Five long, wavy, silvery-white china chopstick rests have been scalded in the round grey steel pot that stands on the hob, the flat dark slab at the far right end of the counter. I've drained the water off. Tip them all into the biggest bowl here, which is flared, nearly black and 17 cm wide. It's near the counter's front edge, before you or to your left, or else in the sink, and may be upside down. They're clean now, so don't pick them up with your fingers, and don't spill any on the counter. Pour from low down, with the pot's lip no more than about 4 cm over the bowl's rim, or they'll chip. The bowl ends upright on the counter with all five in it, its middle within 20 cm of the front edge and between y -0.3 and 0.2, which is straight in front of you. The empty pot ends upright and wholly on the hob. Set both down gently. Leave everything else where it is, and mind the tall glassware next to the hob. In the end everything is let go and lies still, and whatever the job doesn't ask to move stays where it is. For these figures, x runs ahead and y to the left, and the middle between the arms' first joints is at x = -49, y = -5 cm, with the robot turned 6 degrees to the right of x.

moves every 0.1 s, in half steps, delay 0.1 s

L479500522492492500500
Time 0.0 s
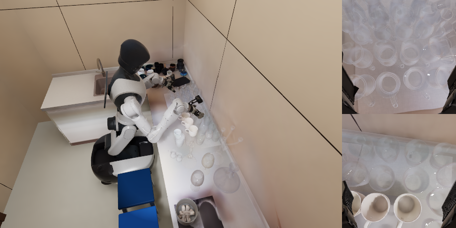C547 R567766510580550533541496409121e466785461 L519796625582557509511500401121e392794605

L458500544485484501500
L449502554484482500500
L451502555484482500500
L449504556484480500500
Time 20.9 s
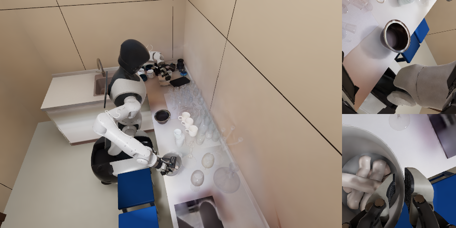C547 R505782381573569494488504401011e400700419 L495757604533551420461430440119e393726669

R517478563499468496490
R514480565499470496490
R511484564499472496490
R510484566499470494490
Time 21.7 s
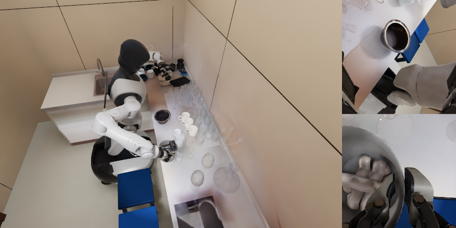C547 R506781411568569526532504406011e398699420 L495757604533551420461430440119e393726669

R509484561501476494490
R510486568499472494490
R510486568501474494490
R509486570501474496490
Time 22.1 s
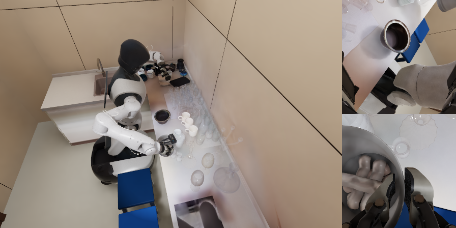C547 R506780425562568539549504413011e399700419 L495757604533551420461430440119e393726669

R511486572501474496490
R509488572501474494490
R509490570501474496490
R510490574501474496490
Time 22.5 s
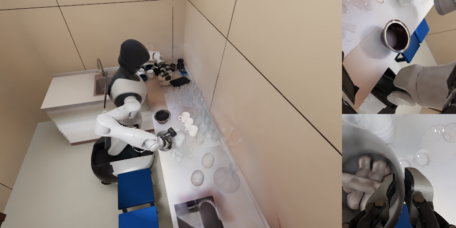C547 R506780439554568549564505424011e401701418 L495757604533551420461430440119e393726669

R510490576501472494490
R508492575503472497490
R512492576503474497490
R512492576503474497490
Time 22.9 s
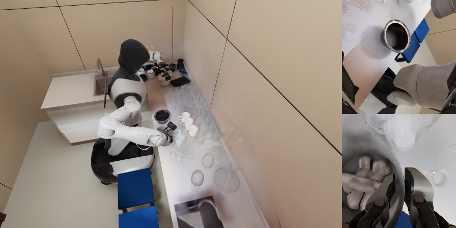C547 R506781454544568559578505437011e406704415 L495757604533551420461430440119e393726669

R510492576501474496490
R512492576501474496490
R512494574503476497490
R512494574503476497490
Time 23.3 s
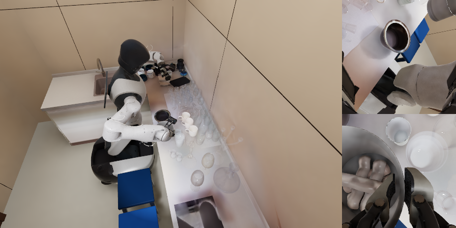C547 R506781469532568566588505452011e414708411 L495757604533551420461430440119e393726669

R510492576503474497490
R510492574503476497490
R510492576503476497490
R511492578505476497490
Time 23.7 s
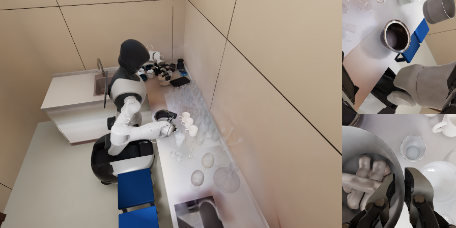C547 R507782484520569570595505468011e425714409 L495757604533551420461430440119e393726669

R513490572505478497490
R510490545505486497490
R510488539505488497490
R510490537503488497490
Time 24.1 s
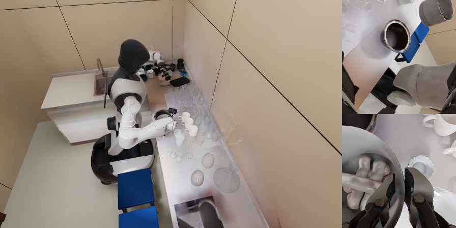C547 R507783495511568572598505481011e435721408 L495757604533551420461430440119e393726669

R510488539503488497490
R510490531503492497490
R508488526505494497490
R510488521503494497490
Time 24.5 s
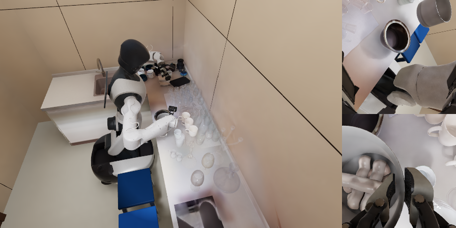C547 R507783501506568573599505488011e440725409 L495757604533551420461430440119e393726669

R510488519503496497490
R510488521505496497490
R508488518503496497490
R509488516503496497490
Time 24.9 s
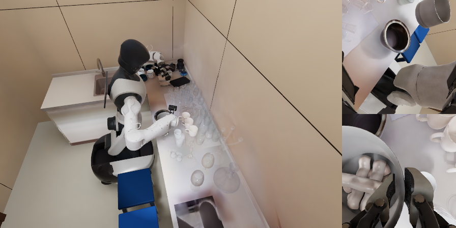C547 R507784504503568573600505491011e443728409 L495757604533551420461430440119e393726669

R510486512
R511486506
R509486504
R509486504
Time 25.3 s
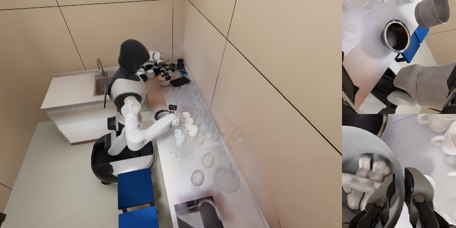C547 R507784505502568573600505493011e445729410 L495757604533551420461430440119e393726669

R509486504
R509486504
R505490503
R502494500
R502496500
